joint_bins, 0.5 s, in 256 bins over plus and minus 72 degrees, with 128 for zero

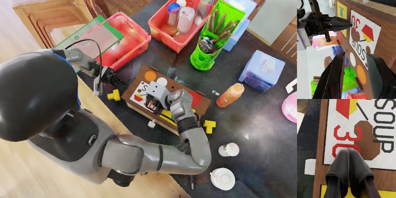R joints -38 -66 38 -17 20 33 63, 221 -114 101, -6 56 -82, 100 -3 -9, 0. L joints -55 60 -68 6 48 -44 14, 225 12 137, 1 -93 -37, 1 37 -93, 25. Camera -4 -202 809, 31 15 -94, 43 -90 -1

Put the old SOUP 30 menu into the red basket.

128 128 128 129 128 127 128 0 120 118 124 145 137 114 137 80
